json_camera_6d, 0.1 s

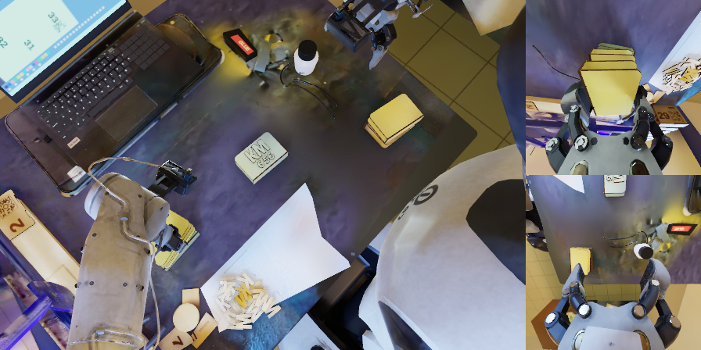R 168 -243 847, -32 53 79, -67 -71 21, 104. L -197 122 869, 0 29 96, 87 48 -15, 76. Camera 951, 0 -29 -96
{"right": {"position": [0.168, -0.243, 0.847], "rotation": [-0.675, 0.457, -0.579, -0.667, -0.713, 0.214], "gripper": 0.104}, "left": {"position": [-0.197, 0.122, 0.869], "rotation": [0.498, -0.830, 0.252, 0.867, 0.476, -0.146], "gripper": 0.076}}

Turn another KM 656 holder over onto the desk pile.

{"right": {"position": [0.169, -0.243, 0.847], "rotation": [-0.675, 0.457, -0.579, -0.667, -0.713, 0.215], "gripper": 0.105}, "left": {"position": [-0.196, 0.112, 0.838], "rotation": [0.498, -0.831, 0.248, 0.867, 0.477, -0.143], "gripper": 0.036}}
